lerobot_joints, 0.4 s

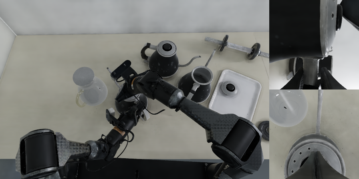R joints 51 104 -85 -2 44 4, 308 60 194, 34 37 -87, 73 -68 -1, 0. L joints -73 98 -24 -44 -60 -72, 239 6 153, 81 -53 -26, 18 -20 96, 23. Camera 4 -2 869, 40 4 -92, 3 -100 -3
{"right_j1.pos": 50.5, "right_j2.pos": 104.1, "right_j3.pos": -85.4, "right_j4.pos": -1.5, "right_j5.pos": 44.4, "right_j6.pos": 4.4, "right_grip.pos": 0, "left_j1.pos": -73.1, "left_j2.pos": 98.4, "left_j3.pos": -23.5, "left_j4.pos": -44.1, "left_j5.pos": -60.0, "left_j6.pos": -71.6, "left_grip.pos": 23}

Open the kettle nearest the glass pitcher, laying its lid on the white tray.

{"right_j1.pos": 50.4, "right_j2.pos": 103.2, "right_j3.pos": -89.2, "right_j4.pos": -1.2, "right_j5.pos": 50.0, "right_j6.pos": 4.0, "right_grip.pos": 0, "left_j1.pos": -73.3, "left_j2.pos": 99.1, "left_j3.pos": -23.3, "left_j4.pos": -44.1, "left_j5.pos": -60.8, "left_j6.pos": -71.6, "left_grip.pos": 0}
